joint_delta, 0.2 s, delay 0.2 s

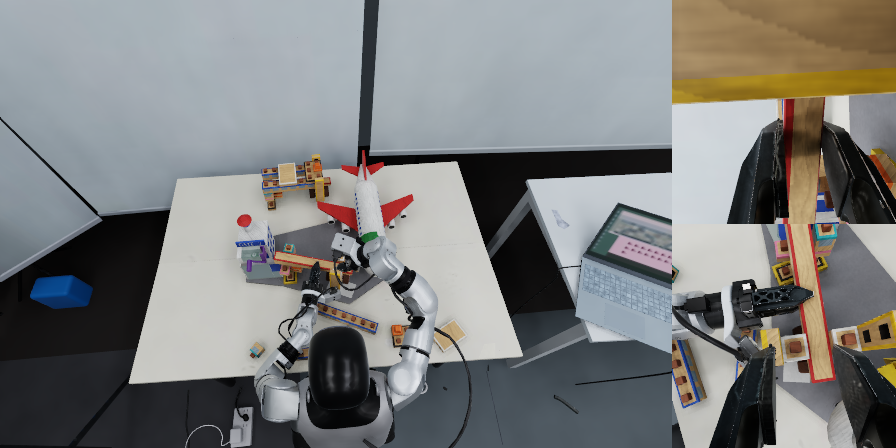R joints -98 -44 40 10 32 79 62, 349 -26 238, 24 58 -78, 92 -39 0, 36. L joints -32 23 -40 -3 68 33 -5, 397 46 119, 97 -25 -1, 0 7 -100, 22. Camera -83 6 1153, 52 -3 -85, -9 -100 -2

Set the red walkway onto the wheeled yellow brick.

R500499500500507500493501 L490482496541489481533485
